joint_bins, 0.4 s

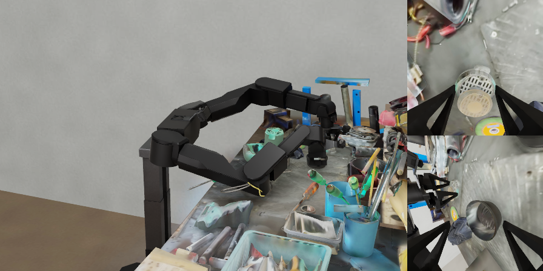R joints -82 13 58 -72 -113 -49 66, 674 41 60, 10 72 -68, 10 -69 -72, 98. L joints 107 -31 -111 59 108 -5 -79, 716 235 23, 12 -6 -99, -51 -86 -1, 73. Torso joints 100. Base. Camera 641 -1828 800, -22 91 -34, 97 23 0

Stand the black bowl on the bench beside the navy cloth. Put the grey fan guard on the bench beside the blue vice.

127 135 127 127 128 128 134 254 128 130 115 127 136 126 135 180 128 128 128 128
